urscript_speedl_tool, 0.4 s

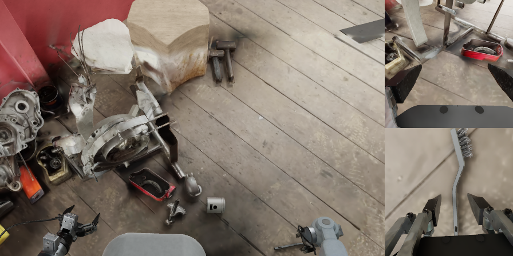R 477 1471 189, 1 100 0, 18 0 -98, 45. L -364 1271 282, 24 56 79, 96 -1 -28, 101. Camera 1500, 2 90 44, 100 -2 0

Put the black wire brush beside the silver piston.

speedl(in_tool([0.002, 0.001, 0.021, 0.00, 0.00, 0.00]), a=5) # right
rq_move(142) # right
speedl(in_tool([0.000, 0.000, 0.000, 0.00, 0.00, 0.00]), a=5) # left
rq_move(0) # left
